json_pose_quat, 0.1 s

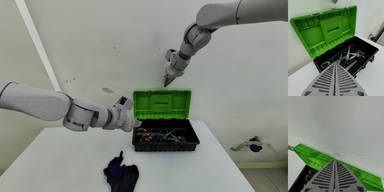R 708 -107 317, 49 21 -85, 42 -91 1, 0. L 505 49 192, 58 -46 -67, -63 -78 -1, 0. Base. Camera 46 26 626, 86 0 -50, -1 -100 -1
{"right": {"position": [0.708, -0.107, 0.317], "rotation": [0.053, -0.938, -0.207, -0.273], "gripper": 0.000}, "left": {"position": [0.505, 0.049, 0.192], "rotation": [0.132, 0.862, -0.306, 0.383], "gripper": 0.000}, "base": [0.000, 0.000, 0.000]}

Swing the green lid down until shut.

{"right": {"position": [0.710, -0.106, 0.318], "rotation": [0.052, -0.938, -0.207, -0.273]}, "left": {"position": [0.505, 0.051, 0.193], "rotation": [0.132, 0.862, -0.302, 0.385]}}
